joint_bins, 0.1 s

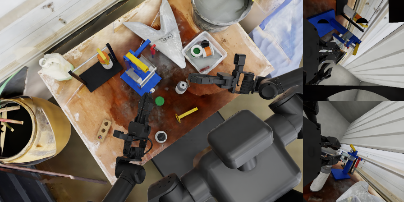R joints 0 -82 66 -137 -104 -38 34, 314 -98 200, 59 79 14, 44 -17 -88, 36. L joints -19 80 -77 -131 81 -42 -12, 357 106 210, 66 -75 7, -62 -48 62, 5. Camera 226 175 1210, 10 -7 -99, -57 -82 0

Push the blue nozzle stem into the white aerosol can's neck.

128 131 128 128 126 130 130 84 129 124 127 128 127 126 129 0
